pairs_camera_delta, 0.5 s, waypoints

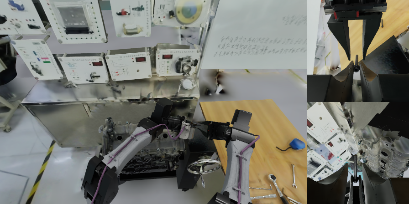R 228 114 737, -26 -6 96, -16 99 2, 23. L 190 109 719, 98 17 13, -18 98 5, 10. Camera 888, -1 -70 -72

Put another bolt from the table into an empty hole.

R: position x=+39 y=+13 z=-1 rotation rx=-4.6 ry=+3.7 rz=-0.6 grip=+1 | L: position x=-27 y=-1 z=-16 rotation rx=-4.1 ry=-6.2 rz=-2.4 grip=-10
